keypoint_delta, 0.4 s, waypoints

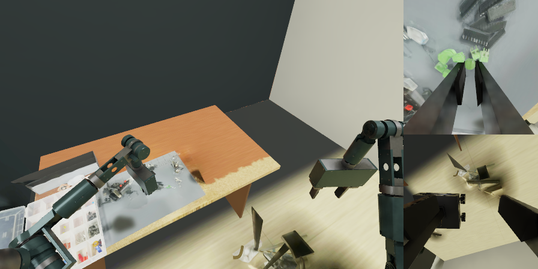R 424 585 363, 1 100 -1, 100 -1 2, 80. L -236 713 458, 1 100 0, 72 0 -70, 12. Base. Camera 725, 0 66 75, 100 0 0

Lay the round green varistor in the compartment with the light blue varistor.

L499498499493500505507499492 B500500500
